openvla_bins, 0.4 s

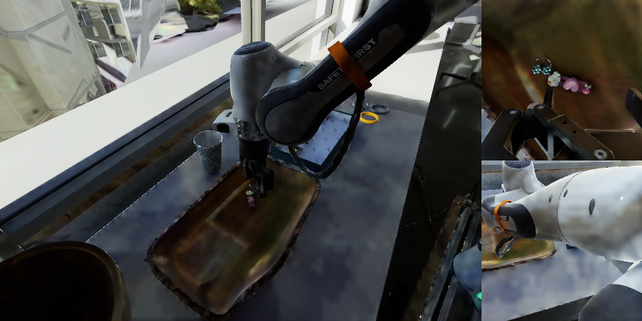R 39 66 672, 5 77 63, 39 57 -72, 76. Camera 574, -4 -75 -66

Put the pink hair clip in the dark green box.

128 128 128 128 128 128 218
